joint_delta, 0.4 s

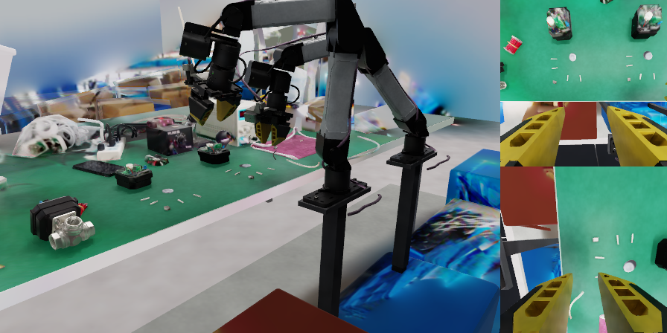R joints 58 131 119 -65 -7 -31, 243 206 110, 1 26 -97, 100 1 1, 33. L joints 50 87 81 -72 16 47, 233 434 209, 36 -1 -93, 1 -100 2, 57. Camera -520 1098 407, 65 -69 -30, -73 -68 0

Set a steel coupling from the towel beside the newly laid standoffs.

R500454482480500504501 L500500500500500500499
